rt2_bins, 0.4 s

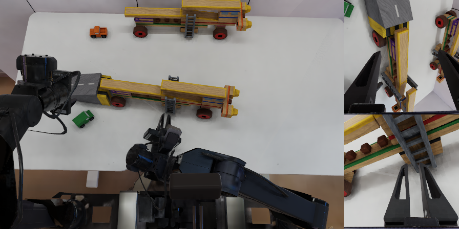R 291 51 52, 97 -12 -21, -19 -91 -38, 16. L 325 295 213, 55 -15 -82, 82 -11 57, 69. Camera -1 33 954, 32 0 -95, 0 -100 0

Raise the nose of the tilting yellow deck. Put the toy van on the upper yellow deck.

0 129 133 137 183 122 118 255 124 131 115 155 133 117 45
